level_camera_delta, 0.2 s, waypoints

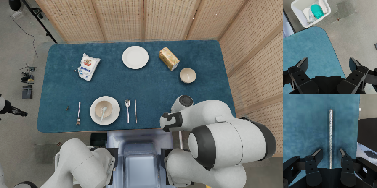R 232 1090 197, 0 100 -8, 1 -8 -100, 35. L -698 915 198, 0 100 -1, -94 0 33, 85. Camera 1107, 1 95 32, 100 -1 0

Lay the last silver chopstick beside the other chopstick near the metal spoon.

R500499500500500500465 L500500500
